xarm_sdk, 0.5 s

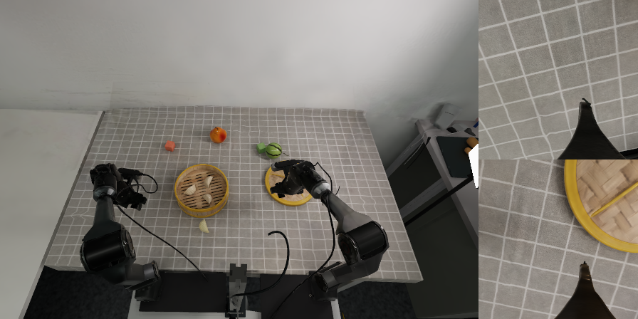R 295 -181 130, 17 4 -98, 21 -98 0, 42. L 237 378 133, 2 -4 -100, -22 -98 4, 45. Camera -163 18 1023, 56 -2 -83, 0 -100 3
right.set_servo_cartesian([294.8, -181.4, 130.5, -180.0, -10.3, 12.4])
right.set_gripper_position(362)
left.set_servo_cartesian([237.1, 377.6, 133.5, 177.9, -1.5, -12.5])
left.set_gripper_position(381)

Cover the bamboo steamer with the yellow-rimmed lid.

right.set_servo_cartesian([377.3, -235.5, 107.0, -180.5, -24.3, 9.8])
right.set_gripper_position(369)
left.set_servo_cartesian([237.2, 377.4, 133.5, 177.9, -1.5, -12.6])
left.set_gripper_position(385)
